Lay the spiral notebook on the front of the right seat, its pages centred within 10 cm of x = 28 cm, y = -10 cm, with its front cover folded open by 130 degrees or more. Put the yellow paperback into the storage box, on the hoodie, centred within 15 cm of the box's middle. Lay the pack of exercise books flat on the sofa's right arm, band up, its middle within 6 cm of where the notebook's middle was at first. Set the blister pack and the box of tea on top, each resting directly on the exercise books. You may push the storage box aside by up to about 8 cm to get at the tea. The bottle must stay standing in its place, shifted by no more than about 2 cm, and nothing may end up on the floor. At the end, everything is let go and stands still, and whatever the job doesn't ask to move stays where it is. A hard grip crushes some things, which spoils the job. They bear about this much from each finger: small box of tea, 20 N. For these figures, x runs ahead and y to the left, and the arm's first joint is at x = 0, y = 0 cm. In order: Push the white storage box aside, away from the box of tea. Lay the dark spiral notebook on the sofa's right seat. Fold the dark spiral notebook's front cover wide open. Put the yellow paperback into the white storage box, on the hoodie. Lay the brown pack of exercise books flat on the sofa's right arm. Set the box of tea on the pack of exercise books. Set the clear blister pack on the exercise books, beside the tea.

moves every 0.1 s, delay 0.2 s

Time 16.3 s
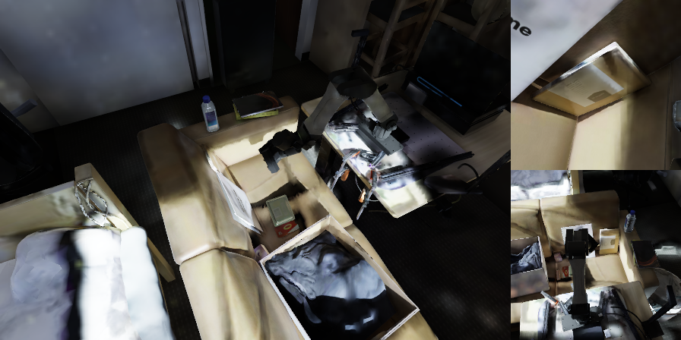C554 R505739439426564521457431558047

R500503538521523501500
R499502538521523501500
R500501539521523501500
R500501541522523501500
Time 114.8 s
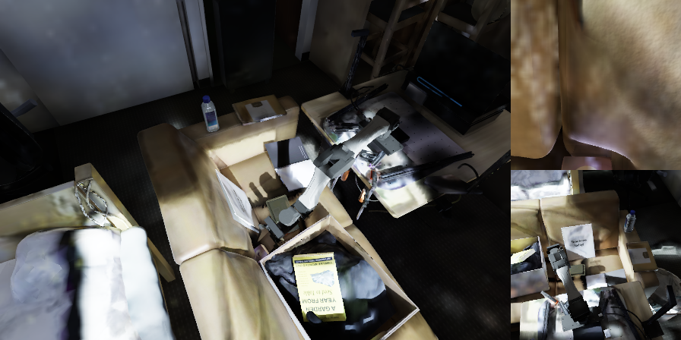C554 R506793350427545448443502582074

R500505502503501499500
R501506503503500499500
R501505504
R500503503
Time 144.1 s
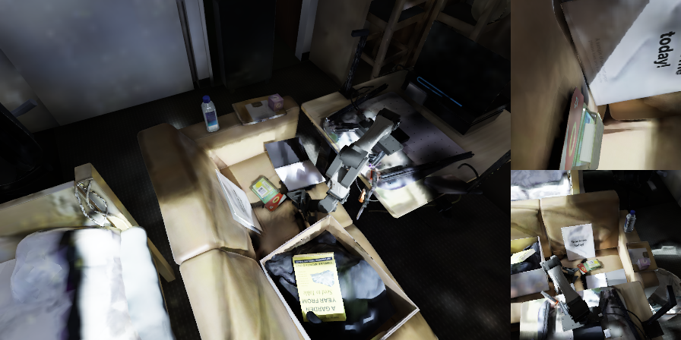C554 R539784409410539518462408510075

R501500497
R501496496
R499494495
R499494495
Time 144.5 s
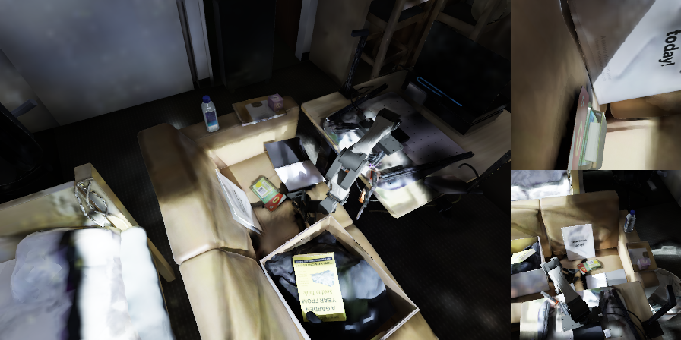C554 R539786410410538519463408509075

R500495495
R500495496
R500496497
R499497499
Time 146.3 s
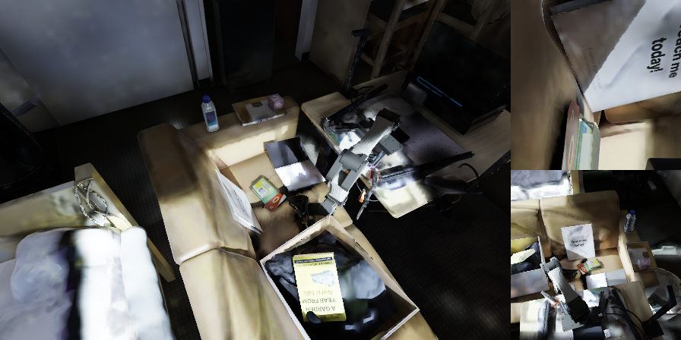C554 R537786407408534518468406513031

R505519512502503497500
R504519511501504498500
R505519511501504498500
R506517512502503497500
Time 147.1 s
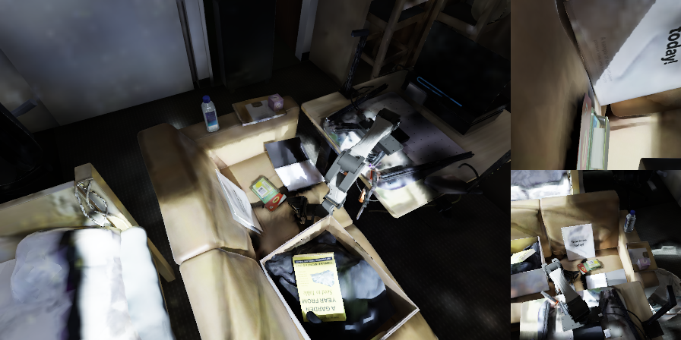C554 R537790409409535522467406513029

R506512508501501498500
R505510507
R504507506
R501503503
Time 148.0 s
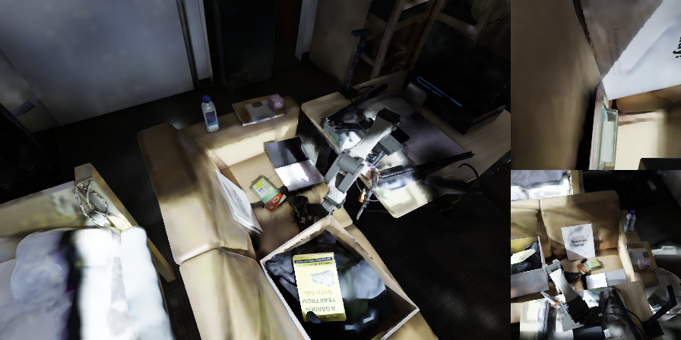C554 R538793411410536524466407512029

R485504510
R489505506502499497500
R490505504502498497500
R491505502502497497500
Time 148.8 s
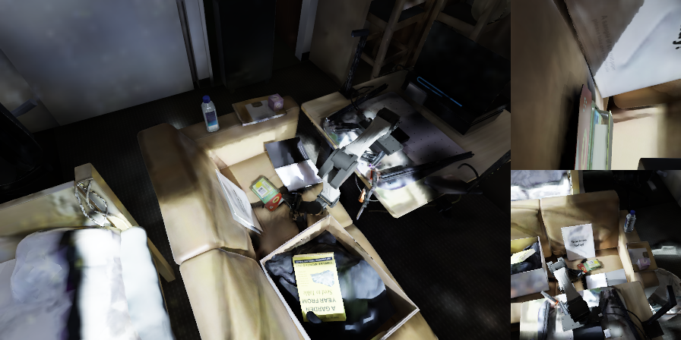C554 R531792415410535527468406515029

R493502494501495498500
R495502494501496498500
R497502495501496498500
R498502495501496498500
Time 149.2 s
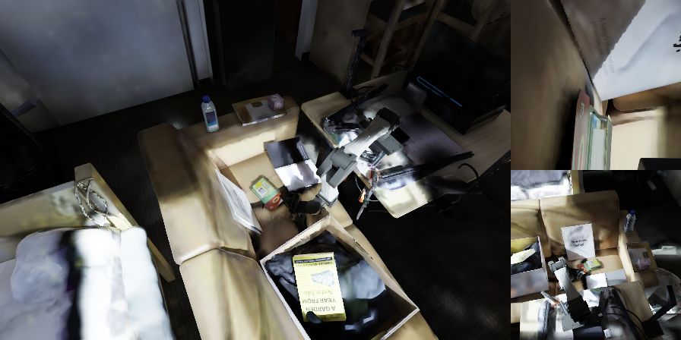C554 R530792415410535527468406514029

R498502495501496498500
R498502495501496498500
R498502495501496498500
R498502495500497498500
R499501496
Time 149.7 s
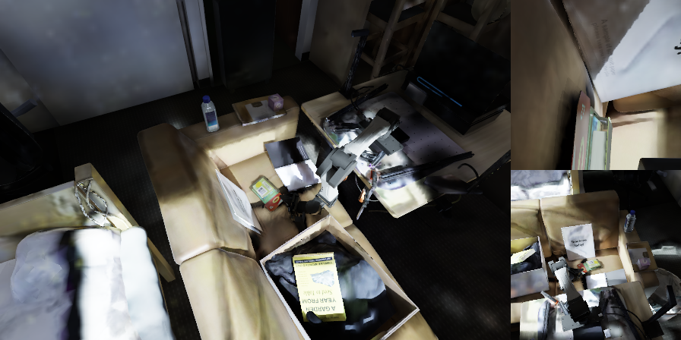C554 R529793415410536526467407513029

R499501497
R499501498
R499500498
R499501498
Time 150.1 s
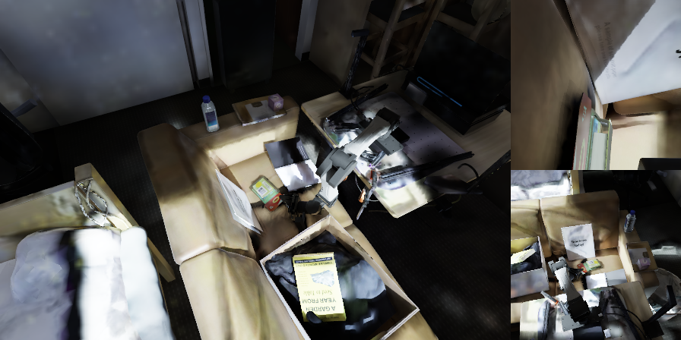C554 R529793415410536525466407512029

hold
R500501498
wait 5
R499500498499499500471
R500501498499499500471
R500497501500501501484
R500495502501502502500
R500495502501502502500
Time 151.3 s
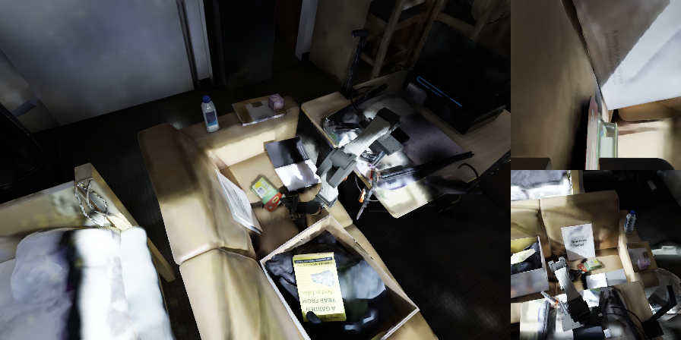C554 R529794414411539522463408512004

R500495502501502502500
R495485498499502504497
R491474494498502505497
R493466495499504506497
R494460495499505508497
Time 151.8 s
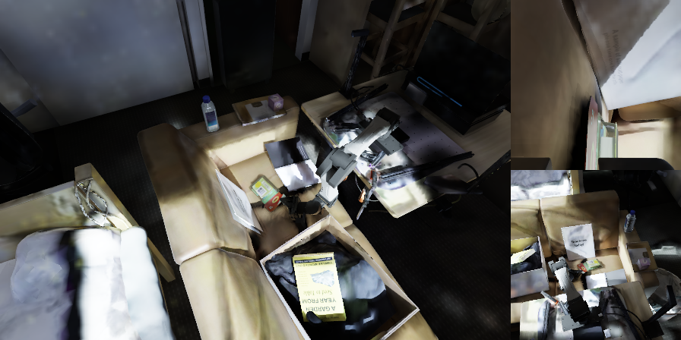C554 R529794414411539522463408512003

R498458498499507509498
R502458501500507510500
R502452507501509511500
R498443512501510512500
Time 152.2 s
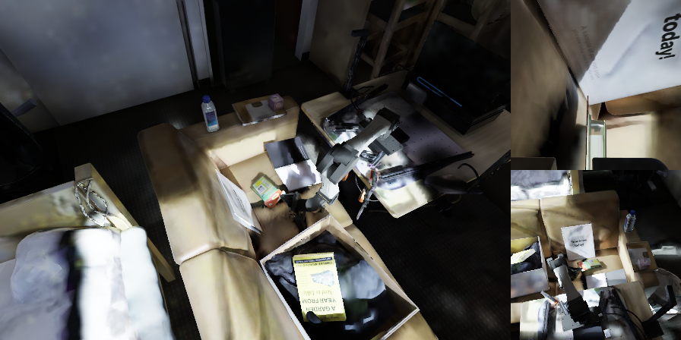C554 R529784414410536526467407512001

R493434516502512514500
R489428516502512515500
R484427520502514514500
R483427524503515512500
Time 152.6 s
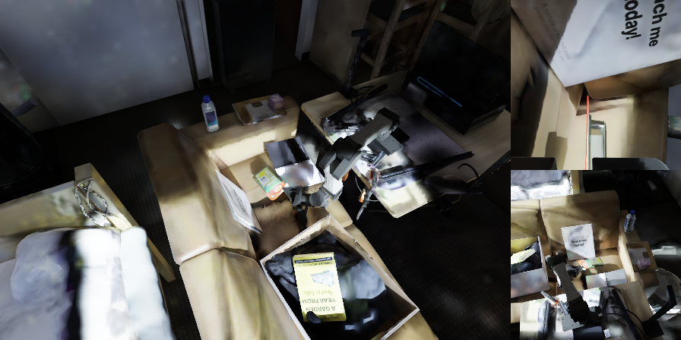C554 R531773418410530532473405512001

R480428526503517511500
R478428527503517509500
R478430528504517507500
R479433529505517505500
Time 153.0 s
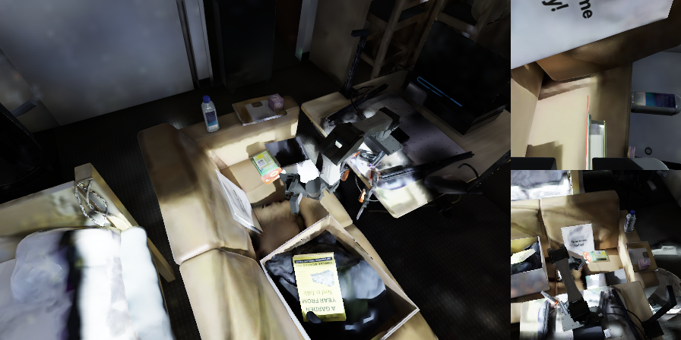C554 R525753425413520545484402514001

R481443534506517503500
R482452538507516501500
R483464541506513500500
R483470541505511500500
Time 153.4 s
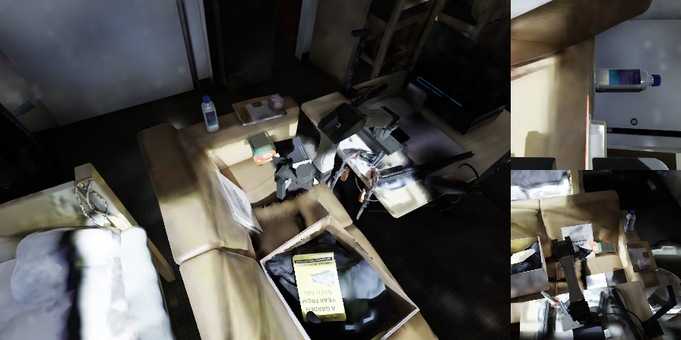C554 R517734434420514558494401515001

R486475534504508501500
R484480532503505502500
R482483533502503503500
R480484535501502504500
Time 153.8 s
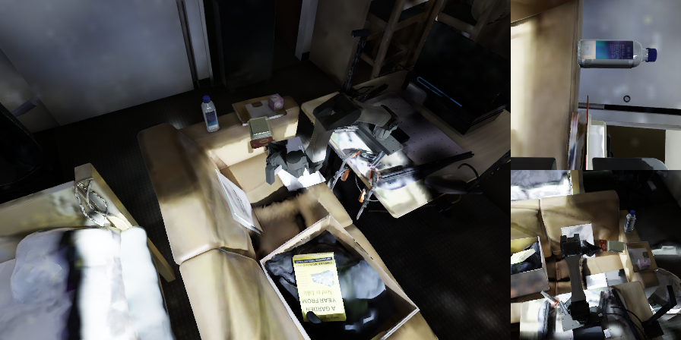C554 R514729448428512568494401511001

R480486539501503505500
R480489539501502505500
R481493539501501504500
R486496525501500503500
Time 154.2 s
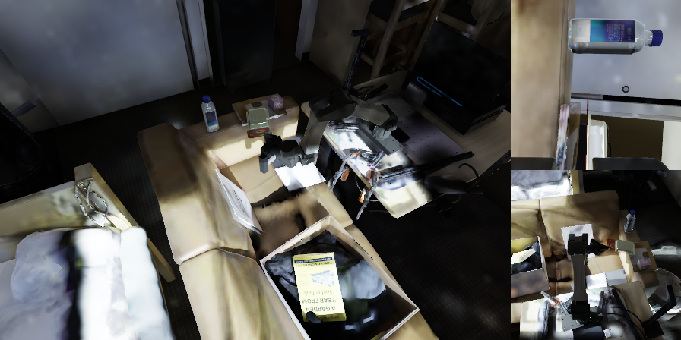C554 R510727461432511573495401511001

R487501525
R486503529502500501500
R484504535502500502500
R488502528
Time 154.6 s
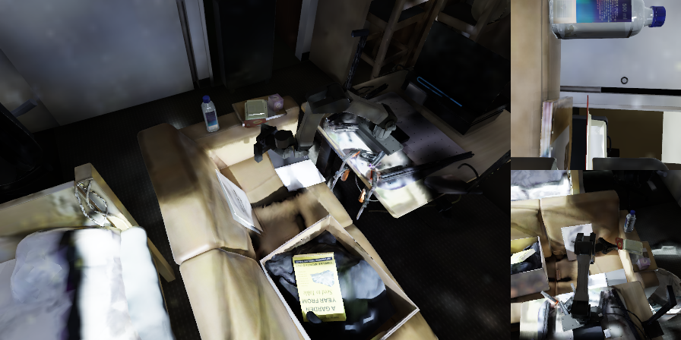C554 R506726472434510575498401512001

R491506526502501501500
R491510520
R489511515
R493514510
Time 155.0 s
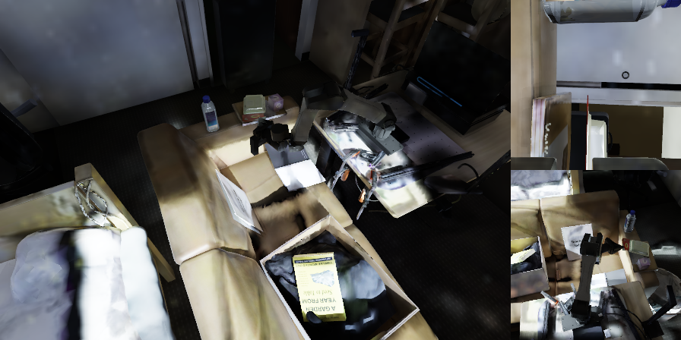C554 R504728483437509577499401512001

R496514507
R497513504502499502500
R497510501502499502500
R497506501502500503500
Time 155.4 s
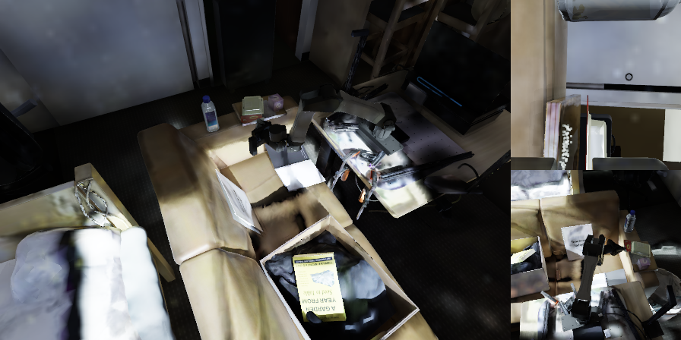C554 R502733486436510576498401512001

R497504502502500503500
R497504502502500503500
R499506502502500502500
R499508502
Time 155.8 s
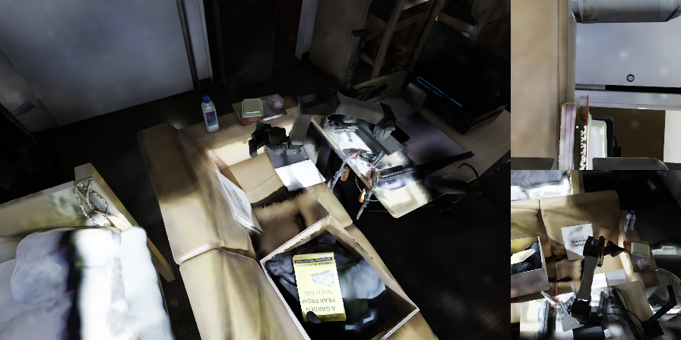C554 R502737486436510576498401511001

R500506501
R499503501
R500502502
R500502501
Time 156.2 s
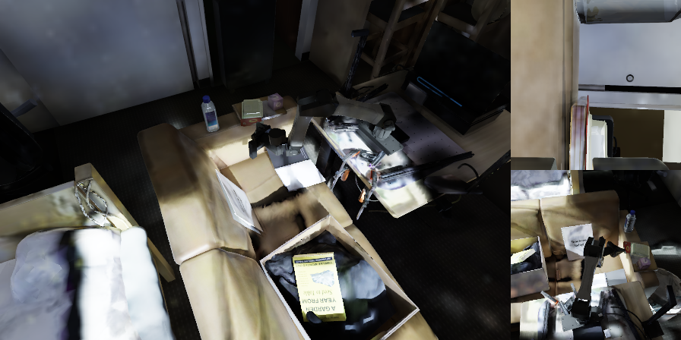C554 R502738486435509576499401511001

R500502502
R500502502
R500502501
hold
hold
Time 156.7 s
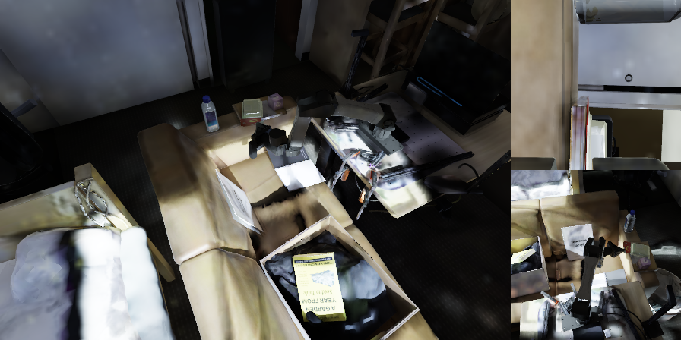C554 R502738486435508576500401510001

hold
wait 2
R500500501500500500526
R500500500500500500526
R500501500500500500521
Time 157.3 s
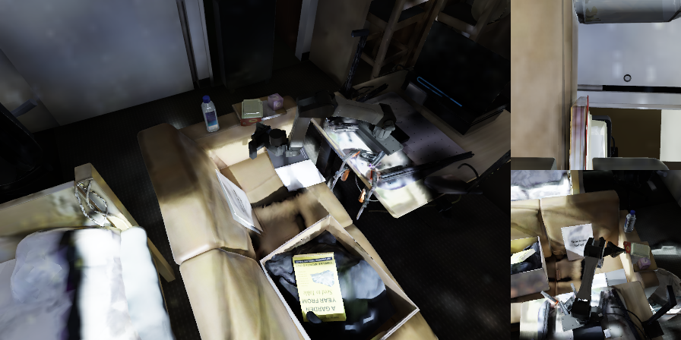C554 R502738487435507576500400510003

hold
hold
hold
hold
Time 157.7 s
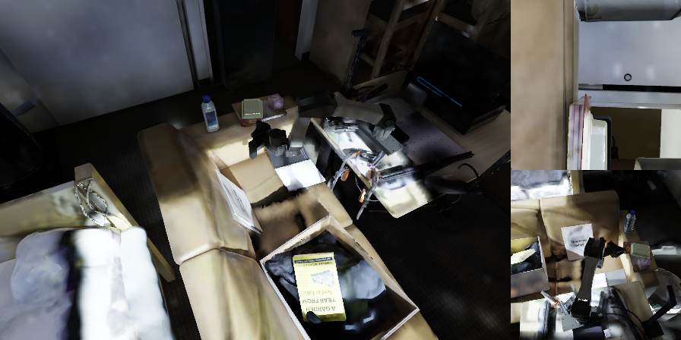C554 R502739487436507576500400510027

hold
R505500493498500499500
R510501487496500497500
R517502481494500495500
R518497475493500495500
R518485470493501497500
R520478467492502498500
R524479467493502497500
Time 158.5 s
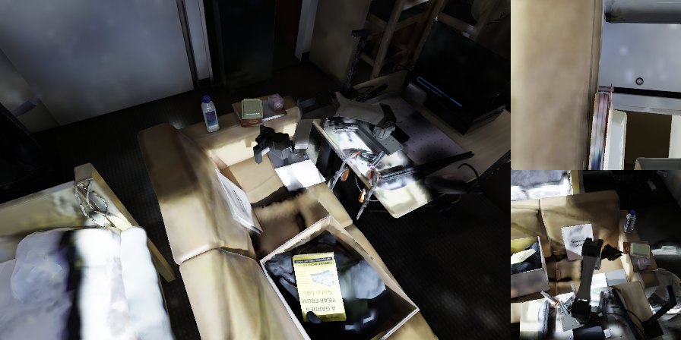C554 R507743481435515574492401514027

R520483477494503498500
R519487482495504498500
R519490486496505498500
R520489487497505497500
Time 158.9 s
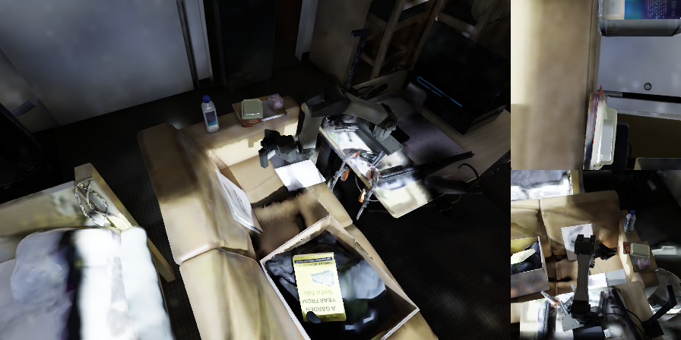C554 R512738470433522571489403520027

R517487487497504498500
R514486488497503499500
R513487492498503499500
R512488494499503499500
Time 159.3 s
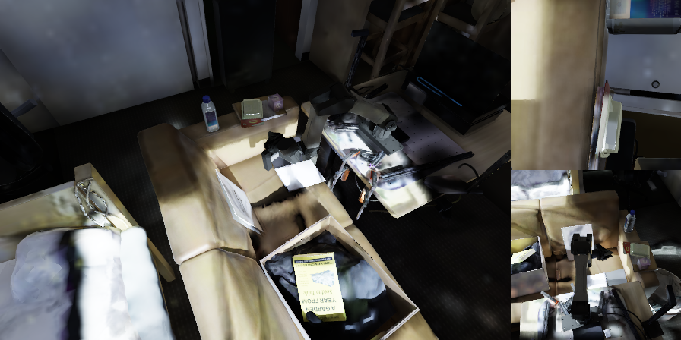C554 R516738466435526571486404523027

R512489494499503499500
R511488493499503500500
R511487493499503500500
R509487495499503501500
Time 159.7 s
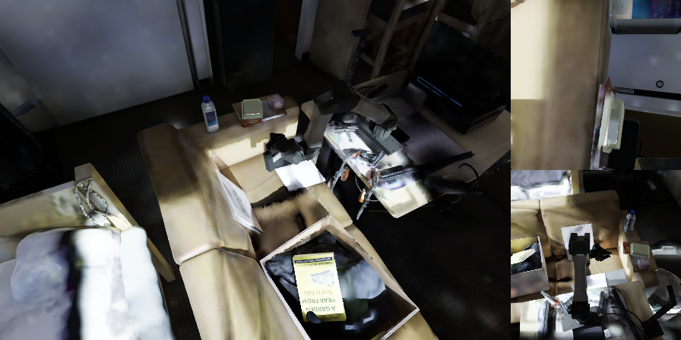C554 R518737464436529571484404525027

R508487498500503501500
R507488500500503501500
R506488501
R506488501
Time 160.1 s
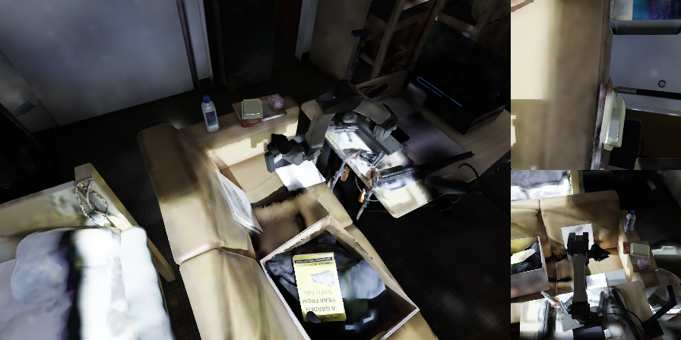C554 R519737462436530571484405526027

R505487500
R503489500
R502493499
R502499500
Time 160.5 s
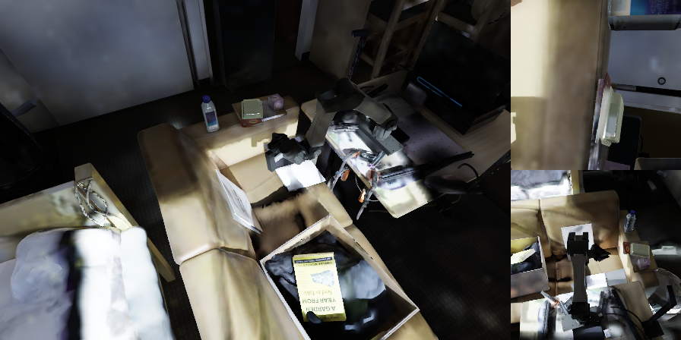C554 R520735462437530572485405526027

R502502501
R501502501
hold
hold
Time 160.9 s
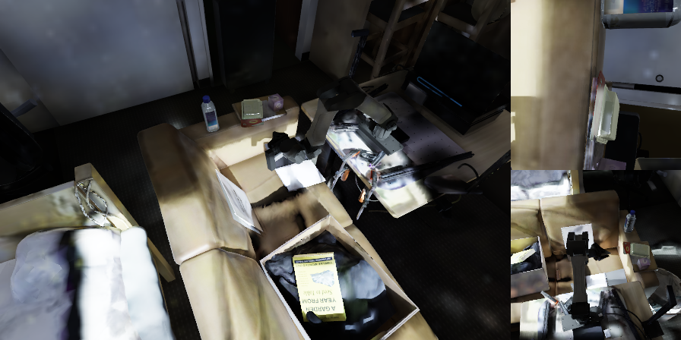C554 R521733462438529573486405526027

hold
hold
hold
hold
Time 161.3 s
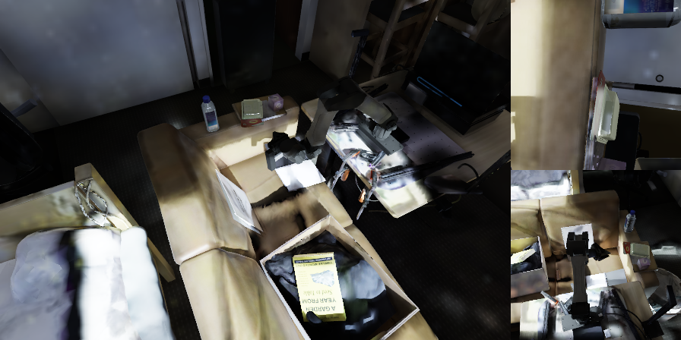C554 R521733462438529573486405526027

hold
hold
hold
hold
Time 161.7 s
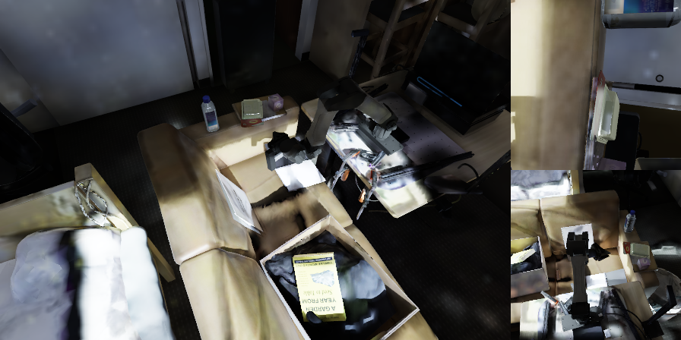C554 R521733462438529573486405526027

hold
hold
hold
hold
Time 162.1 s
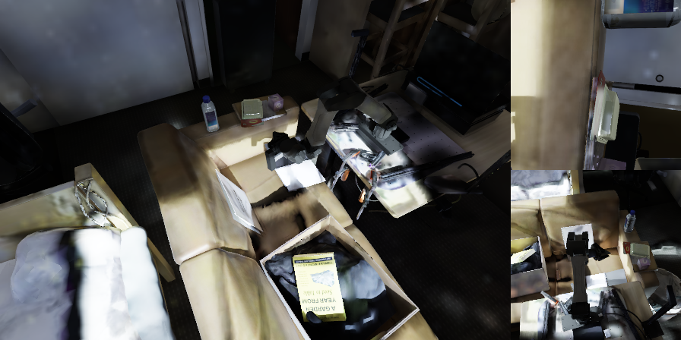C554 R521733462438529573486405526027

done
